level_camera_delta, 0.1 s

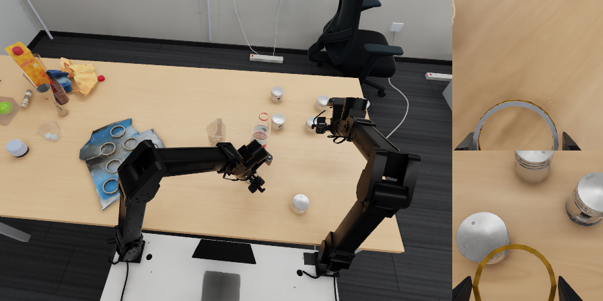R 395 773 609, 5 74 67, 100 -2 -5, 58. L 92 829 419, 34 90 26, 61 0 -80, 58. Camera 867, 1 84 54, 100 -1 0

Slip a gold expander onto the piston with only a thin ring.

R531498526506510500488 L516501497499506500488
